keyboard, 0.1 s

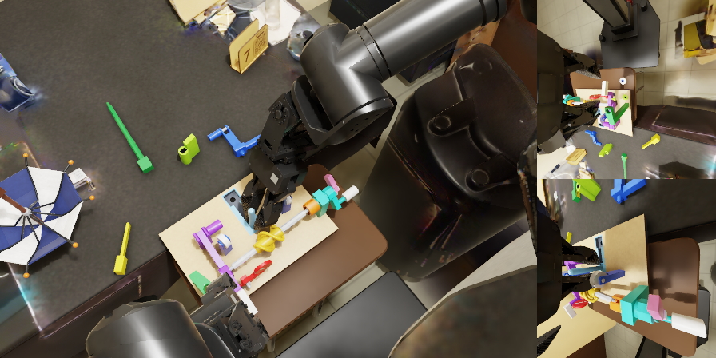R -27 750 265, -30 88 -37, 59 -13 -80, 17. L -37 675 106, 8 93 35, -57 -25 78, 52. Camera 787, 0 91 42, 100 0 0

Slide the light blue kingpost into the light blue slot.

R> d2 r8 w3 z2
